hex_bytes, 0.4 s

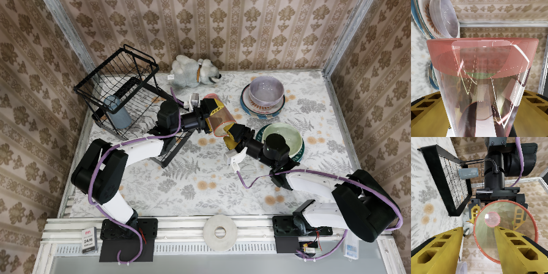R 51 743 437, -81 7 58, 0 -99 12, 49. L 28 711 501, 94 6 33, 4 -100 6, 75. Camera 948, -3 87 50, 100 3 0

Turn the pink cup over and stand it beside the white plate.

8087FF8B180A8057FA80F8008008007FF7F68016F6
